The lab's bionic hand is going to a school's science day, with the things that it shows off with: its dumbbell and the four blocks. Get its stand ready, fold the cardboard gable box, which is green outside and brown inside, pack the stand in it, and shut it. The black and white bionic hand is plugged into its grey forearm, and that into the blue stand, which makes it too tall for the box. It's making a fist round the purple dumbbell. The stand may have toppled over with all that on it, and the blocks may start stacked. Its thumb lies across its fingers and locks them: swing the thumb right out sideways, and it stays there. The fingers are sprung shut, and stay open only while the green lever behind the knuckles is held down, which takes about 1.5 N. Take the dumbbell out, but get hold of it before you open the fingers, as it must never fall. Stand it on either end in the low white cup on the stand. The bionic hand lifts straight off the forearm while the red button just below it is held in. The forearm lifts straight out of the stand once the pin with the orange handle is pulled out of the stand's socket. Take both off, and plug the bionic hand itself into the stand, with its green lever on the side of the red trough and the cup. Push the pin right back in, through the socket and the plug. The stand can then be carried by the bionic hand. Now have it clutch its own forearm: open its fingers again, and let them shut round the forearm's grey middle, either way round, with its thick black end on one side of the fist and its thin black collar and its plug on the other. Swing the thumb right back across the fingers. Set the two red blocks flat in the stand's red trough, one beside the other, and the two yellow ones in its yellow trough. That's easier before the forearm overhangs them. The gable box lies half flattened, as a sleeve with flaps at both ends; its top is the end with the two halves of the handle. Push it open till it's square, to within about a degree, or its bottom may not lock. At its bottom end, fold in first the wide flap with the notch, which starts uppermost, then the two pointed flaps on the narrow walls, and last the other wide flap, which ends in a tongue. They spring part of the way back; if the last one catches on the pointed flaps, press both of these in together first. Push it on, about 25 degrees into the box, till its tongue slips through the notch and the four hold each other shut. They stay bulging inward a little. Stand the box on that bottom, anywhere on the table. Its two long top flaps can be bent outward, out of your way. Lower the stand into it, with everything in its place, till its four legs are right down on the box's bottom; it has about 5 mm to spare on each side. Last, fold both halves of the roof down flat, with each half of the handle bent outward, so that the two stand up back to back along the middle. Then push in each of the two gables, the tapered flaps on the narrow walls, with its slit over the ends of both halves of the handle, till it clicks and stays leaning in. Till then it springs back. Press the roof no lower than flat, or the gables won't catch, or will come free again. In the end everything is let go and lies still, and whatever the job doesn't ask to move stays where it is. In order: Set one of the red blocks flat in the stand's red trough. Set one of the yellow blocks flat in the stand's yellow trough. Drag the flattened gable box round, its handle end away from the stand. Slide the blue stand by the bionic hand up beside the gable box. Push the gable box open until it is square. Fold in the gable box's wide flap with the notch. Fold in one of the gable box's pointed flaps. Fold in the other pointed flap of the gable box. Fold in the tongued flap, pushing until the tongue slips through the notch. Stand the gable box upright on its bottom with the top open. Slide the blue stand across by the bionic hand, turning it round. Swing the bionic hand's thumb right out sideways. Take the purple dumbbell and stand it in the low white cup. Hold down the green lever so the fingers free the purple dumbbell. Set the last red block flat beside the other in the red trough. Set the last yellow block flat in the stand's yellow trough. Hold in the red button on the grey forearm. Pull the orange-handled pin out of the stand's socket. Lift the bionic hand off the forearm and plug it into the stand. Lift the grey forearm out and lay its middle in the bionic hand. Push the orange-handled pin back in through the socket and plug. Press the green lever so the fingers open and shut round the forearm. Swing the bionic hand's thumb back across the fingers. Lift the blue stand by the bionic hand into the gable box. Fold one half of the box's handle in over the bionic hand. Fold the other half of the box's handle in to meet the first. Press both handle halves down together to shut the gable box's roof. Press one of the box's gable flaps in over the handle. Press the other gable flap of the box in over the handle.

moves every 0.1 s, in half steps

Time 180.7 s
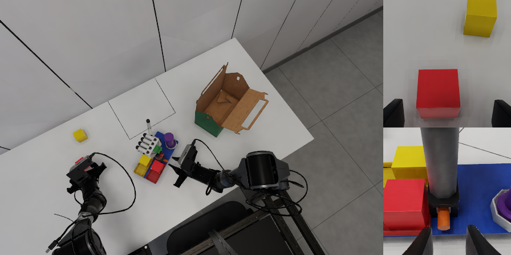C572 R479742292422548540545500589024 L388742287450560563578499563066

R497512494 L487512495497494498500
R499508497 L492512493497496498500
R499506497 L497512494
R499506497 L499512495
R500508496 L499510495
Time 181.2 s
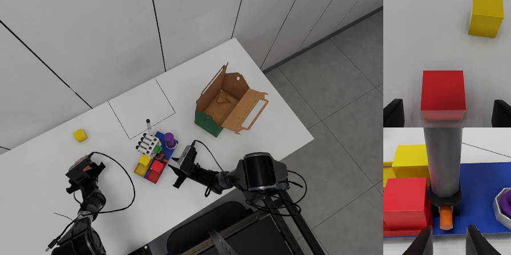C572 R478743292422548541546500589024 L387743287449560561577500564066

R501506498 L498508496
L498506496
L498502499
hold
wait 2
L491514511500500500492
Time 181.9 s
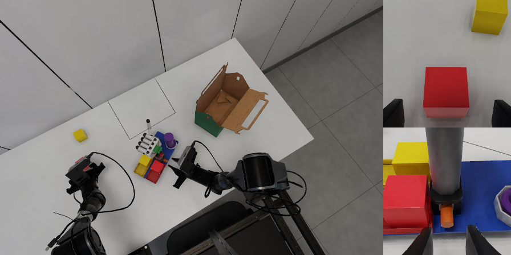C572 R478743292422548541546500589024 L387744286449561561576500565064

L483528518500500500492
L479532520
L482526519
L484516519
L486510520
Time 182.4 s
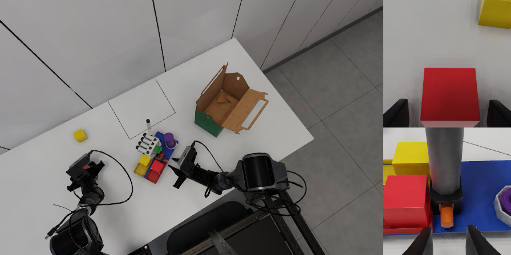C572 R478743292422548541546500589024 L384751289449563559576500565058

L487506518
L488504516
L488504516
L489504514
L490502513
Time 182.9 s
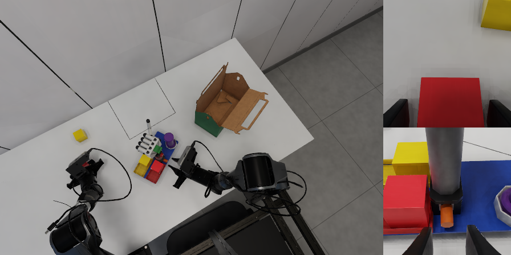C572 R478743292422548541546500589024 L382753291449563559576500565058

L492498509
L496496507
L497494505
L499494506
L497494505
L497494505
L500494504
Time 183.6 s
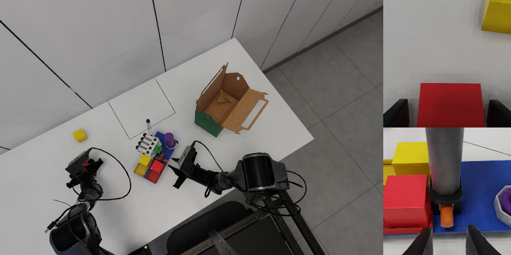C572 R478743292422548541546500589024 L381753292449562560576500565058

L499496502
hold
hold
hold
L500500500501500498460
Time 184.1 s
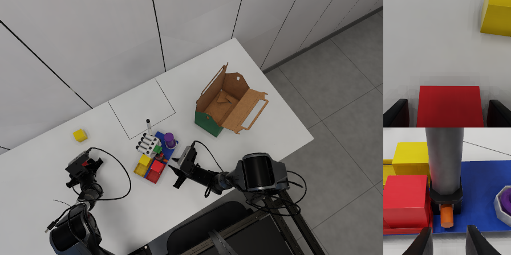C572 R478743292422548541546500589024 L381753293449561560576500565058

L500500500501500498460
L506456497500502500460
L515414495500506500461
L542418488499518502461
L569448478498528499461
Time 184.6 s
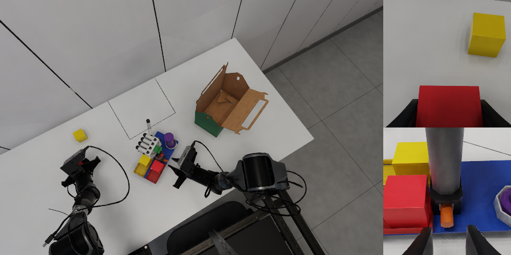C572 R478743292422548541546500589024 L383741293451559564579499561039

L573484476497528498490
L580500475495532497490
L584500475497534498490
L572498480498530499490
L576494482500532500490
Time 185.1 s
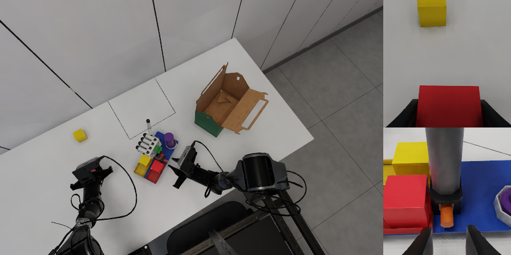C572 R478743292422548541546500589024 L399741288468562572591499542039

L581492481502536501490
L572492480502532501490
L577494480500534500490
L580494478500534500490
L571496479500530500490
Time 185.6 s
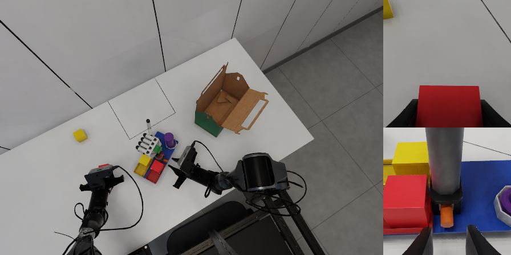C572 R478743292422548541546500589024 L414739284485562577598499519039

L575496479500532500490
L580494478500534500490
L573494478500530500490
L580496478500532500490
L586496477500534500490
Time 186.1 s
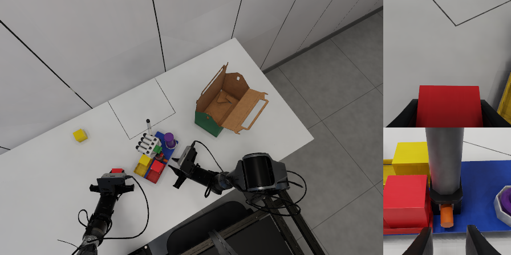C572 R478743292422548541546500589024 L428739280502562579600500498039

L577498480501532498490
L580498478501534498490
L584496475500536500490
L577496476500530500490
L580498475500532500490
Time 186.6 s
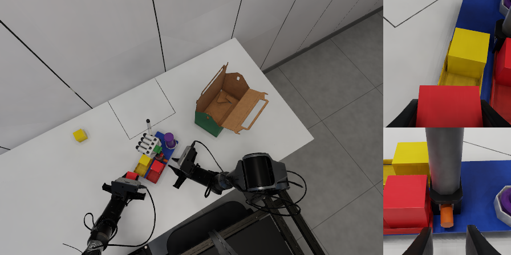C572 R478743292422548541546500589024 L443738276520561576597500475039

L580498475500532500490
L574498477500532500490
L565504488498526499490
L555510498499520497490
L546514501499514497490
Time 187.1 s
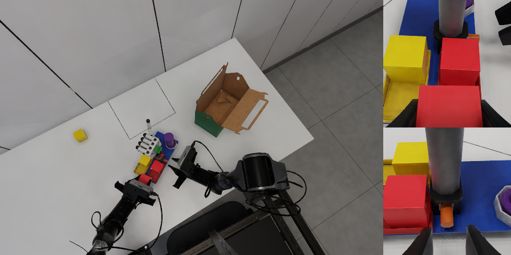C572 R478743292422548541546500589024 L456738274534561571590500457040

L532514505500510500490
L520512509
L513512513
L510512515
L507510516
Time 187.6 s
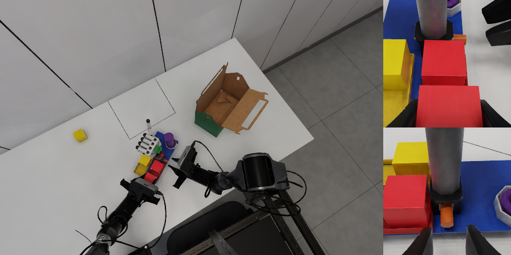C572 R478743292422548541546500589024 L459741276536562570589500454040

L507510516
L507510516
L506506513
L502504508
L501500505
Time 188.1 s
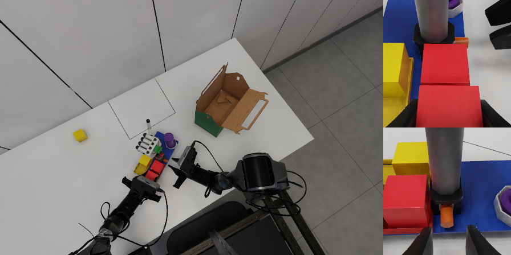C572 R478743292422548541546500589024 L460742278536562570589500454040

hold
hold
hold
hold
L501504505
L501506510501502498490
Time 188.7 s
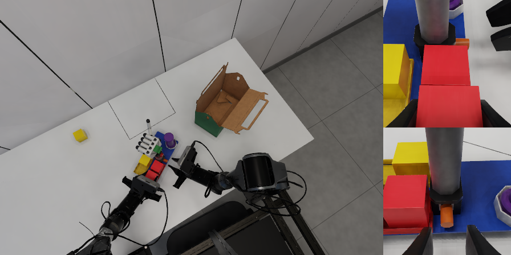C572 R478743292422548541546500589024 L460742278536562570589500454040

L502508513
L501510510
L499512506502502501490
L499508502
hold
